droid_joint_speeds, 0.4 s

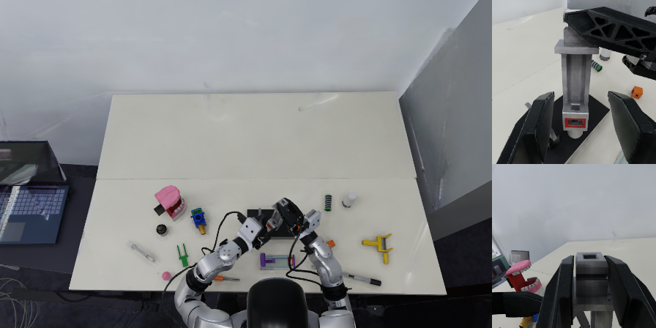R joints -12 -13 4 -29 41 26 10, 333 -46 206, 79 58 19, 61 -74 -30, 24. L joints -31 32 -11 -43 -63 65 12, 286 -2 167, 62 -73 -30, -75 -66 7, 46. Camera -9 57 1138, 45 0 -89, -2 -100 -1

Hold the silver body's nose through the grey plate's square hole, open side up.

[-0.01, 0.00, 0.00, 0.00, 0.01, 0.01, 0.00, 1.00, 0.00, 0.00, 0.00, 0.01, 0.00, 0.00, 0.00, 0.44]
